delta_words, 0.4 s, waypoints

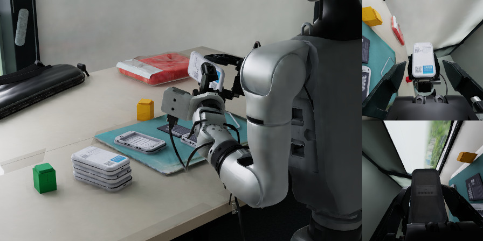R 54 407 1311, -96 -19 21, -15 97 18, 60. L 45 414 1258, -8 -20 98, 16 -97 -18, 75. Camera 550, 0 37 93, 100 0 0

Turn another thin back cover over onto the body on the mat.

R left 1 near 1 tipaway 0 close 11 L right 10 up 1 away 13 tipaway 0 open 1
